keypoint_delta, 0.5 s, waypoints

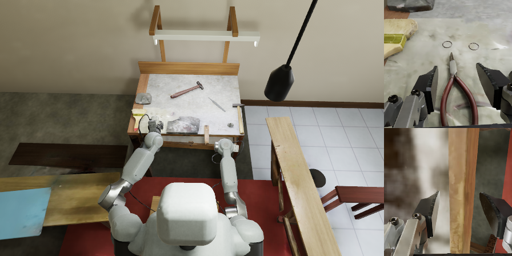R 201 1372 796, 2 86 50, -7 50 -86, 49. L -234 1221 892, -9 57 81, 99 0 12, 43. Camera 1259, 0 82 57, 100 0 0

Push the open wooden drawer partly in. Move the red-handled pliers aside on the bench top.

R502505503502503495503498503 L501501499496501499505501500
